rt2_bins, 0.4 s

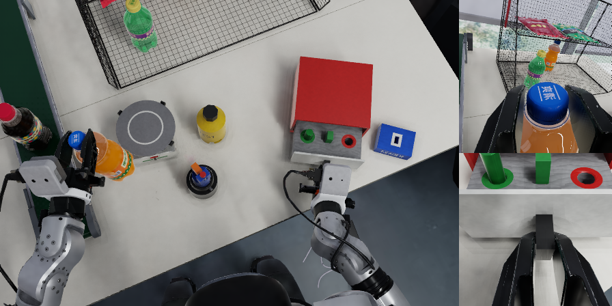R 257 -242 37, 80 -32 -50, -37 -93 1, 12. L 362 173 253, 95 -28 -10, -25 -93 27, 32. Camera 78 4 941, 28 -7 -96, -25 -97 0

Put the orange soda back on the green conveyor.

0 128 128 128 128 128 128 255 104 160 122 143 124 128 255
